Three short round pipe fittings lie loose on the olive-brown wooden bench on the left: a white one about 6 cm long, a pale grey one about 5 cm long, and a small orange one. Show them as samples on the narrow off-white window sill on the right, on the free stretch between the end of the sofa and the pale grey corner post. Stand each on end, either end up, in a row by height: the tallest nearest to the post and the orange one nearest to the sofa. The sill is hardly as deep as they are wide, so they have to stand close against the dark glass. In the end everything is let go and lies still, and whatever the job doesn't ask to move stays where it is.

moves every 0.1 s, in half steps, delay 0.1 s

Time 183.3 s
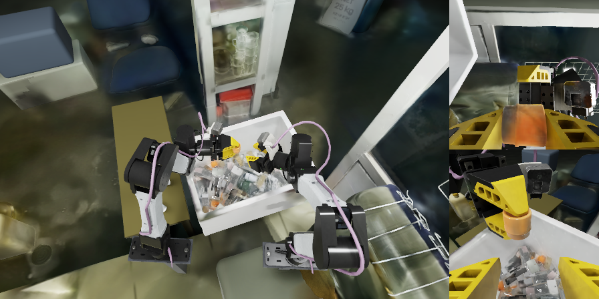C560 R524700362421540547551500586050 L514701370600501505501400507031

hold
R486502503498496500500
R471504508496490500500
R455502515496484500500
R446492527498484500500
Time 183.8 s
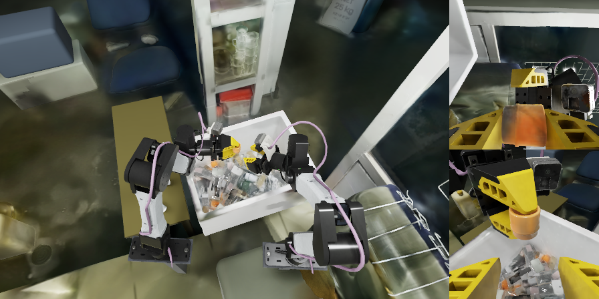C560 R520703361419542541547503588050 L514701370600501505501400507031

R452480529502486500500
R460478527504488500500
R476480525504494500500
R483484519
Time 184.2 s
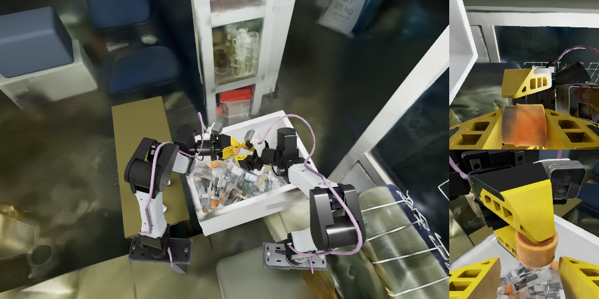C560 R512702365416543534539504592050 L514701370600501505501400507031

R491486513
R495484514
R499484514
R501484516
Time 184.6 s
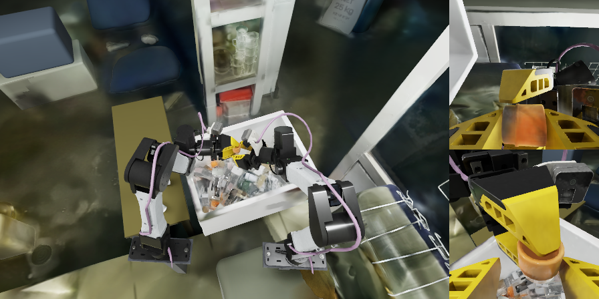C560 R511703364416543533538504592050 L514701370600501505501400507031

R501484516
R501484516
R501486512
R501492508
R502498504
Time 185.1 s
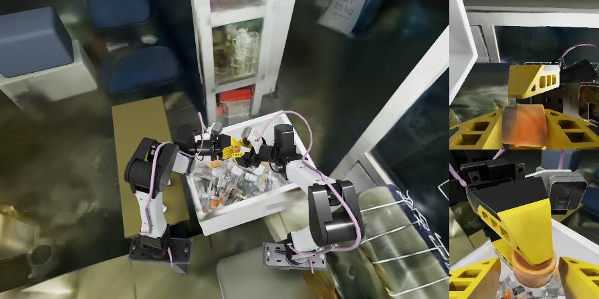C560 R511701366416542534538502592050 L514701370600501505501400507031

R502500504
hold
hold
hold
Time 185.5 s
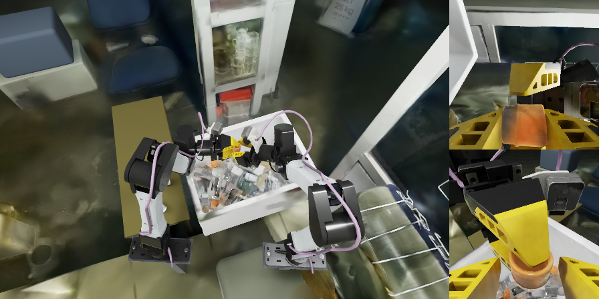C560 R511701366416542534539502592050 L514701370600501505501400507031

hold
R500500500500498500473
R500500500500498500473
R500500498500498500485
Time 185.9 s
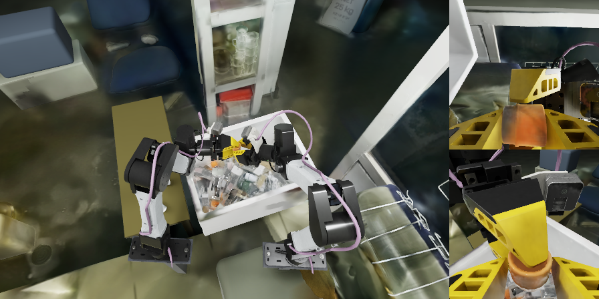C560 R511701366416542534539502592029 L514701370600501505501400507031

R502500498500498500494
R500500498500498500494
R500500498500498500494
R500500496500498500504
R500500496
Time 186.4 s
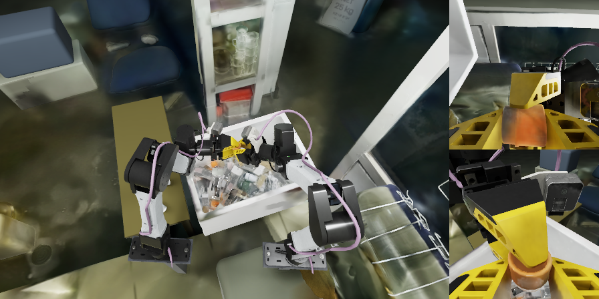C560 R511701367416542534539503592029 L514701370600501505501400507031

L500500500500500500517
R498500496 L500500500500500500517
L500500500500500500512
hold
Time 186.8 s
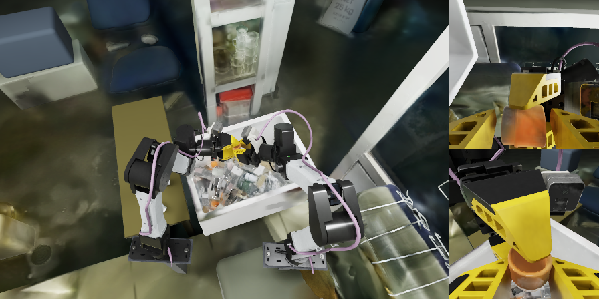C560 R511701366416542534538502592029 L514701370600501505501400507047

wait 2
R516500493500506502500 L480500499498494500500
R535500486502512502500 L462500500498488500500
R571502485502526502500 L424510497496474506500
R597498486504540502500 L392512497497460512500
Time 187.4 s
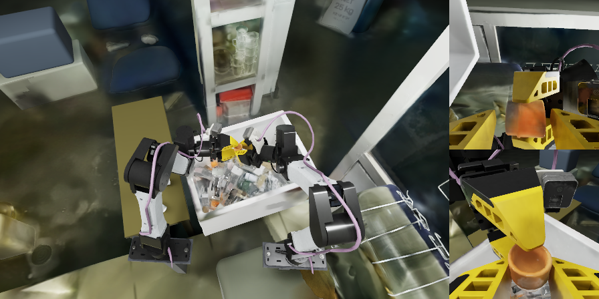C560 R515702365417542537542503591029 L510704370600503509502401511047

R619494512506558502500 L368522497502446526500
R628496536506572500500 L360538499508438537500
R635500555504580500500 L358566495503432546526
R640502561504586500500 L356588491497430552526
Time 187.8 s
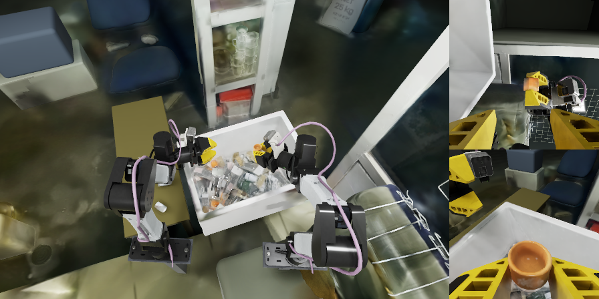C560 R534702367432541561568502573029 L488705371591514540511401510059

R646500560506590500500 L354600489493430554514
R649496558508592501500 L350598488492430556500
R653496548508594501500 L353608484494442562500
R658500540508596501500 L355614481494452568500
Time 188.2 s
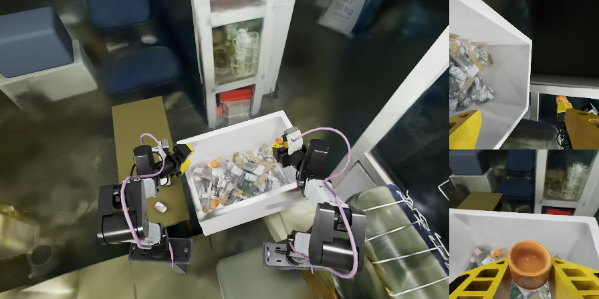C560 R553703375463542583592502540029 L464718369564536568530407521072

R661510524508598501500 L365628475493476574500
R662516510506600502500 L376640470489494577500
R663516497508600501500 L394650463485518581500
R663512489510600501500 L408642466485536583500
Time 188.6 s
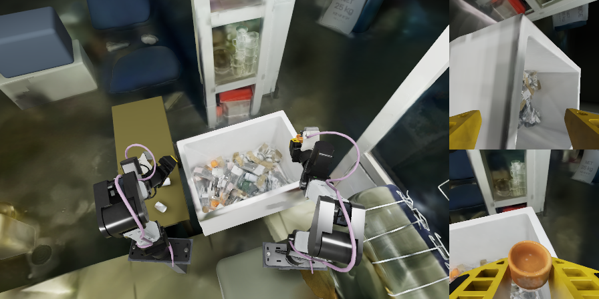C560 R573706379502543590600501497029 L445740365540560569556424533072

R662512476512602499500 L424624473489552583500
R661514464512602499500 L434620472487560579500
R659510454514602497500 L446616466481566575500
R658506448514602495500 L452614465477568571500
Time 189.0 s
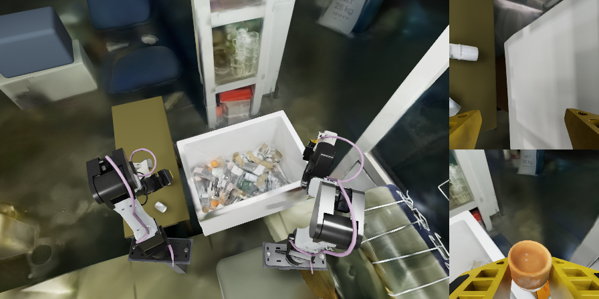C560 R593713377541545580589500455029 L435759363531578554586453519072

R656500444516602493500 L458610463474570566500
R652492444519602491500 L462608461472572562500
R649494433519602491500 L471606458468572560500
R645502425519602491500 L473606456466574558500
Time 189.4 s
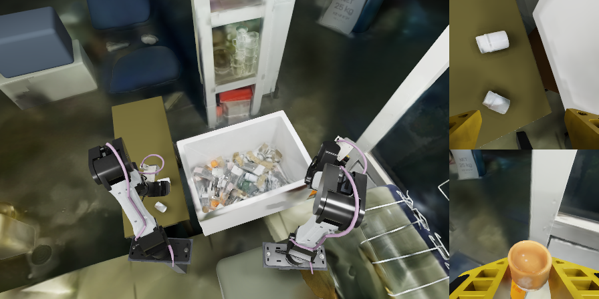C560 R615718372572544554560498420029 L429777360519592535598483492072

R631506420515596491500 L475598456467568552500
R615512419512588493500 L473590460469562548500
R591512426508574495500 L474572464475550540500
R575514431506564494500 L478560469478542535500
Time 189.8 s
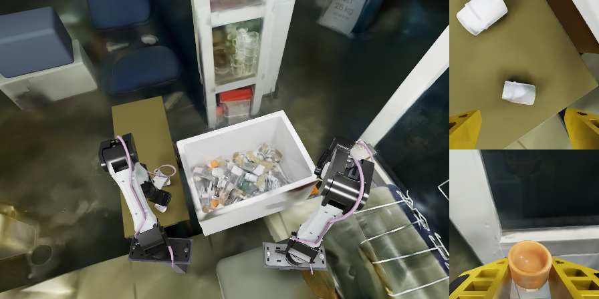C560 R634720366589540523524502403028 L426792356505598517592502461072

R552512441502550496500 L484542473482530525500
R535512450500540496500 L487530477487522519500
R519508461500528496500 L491516477489514511500
R510504469498520496500 L497508478492508505500
